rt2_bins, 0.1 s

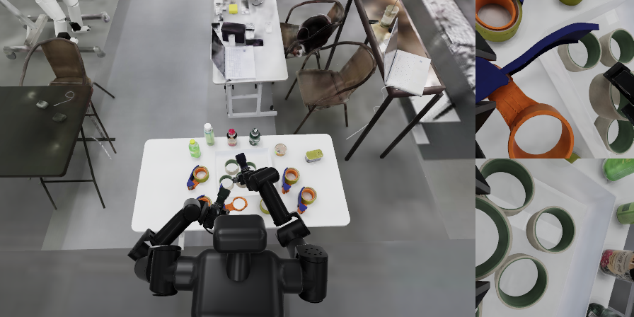R 550 3 117, 47 22 -85, 43 -90 0, 86. L 349 101 137, 44 -13 -89, -39 -92 -6, 44. Camera -100 -17 1474, 49 3 -87, 3 -100 -2

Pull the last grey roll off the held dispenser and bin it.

0 130 126 123 127 128 128 146 128 128 128 128 128 128 255
